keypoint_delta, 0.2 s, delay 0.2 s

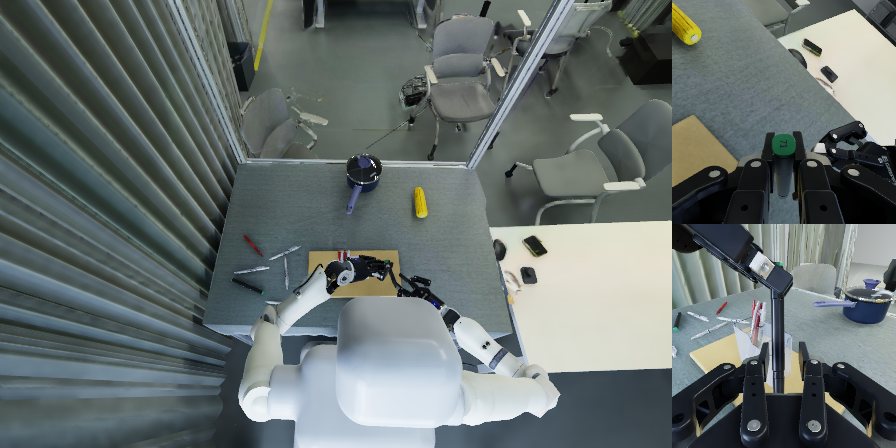R 202 1075 346, -68 17 72, 73 0 69, 33. L 161 1017 383, 82 48 31, 54 -48 -70, 15. Camera 1259, -1 88 47, 100 2 0

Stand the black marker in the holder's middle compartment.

R514496485496501496503502502 L461462524478526521492506502
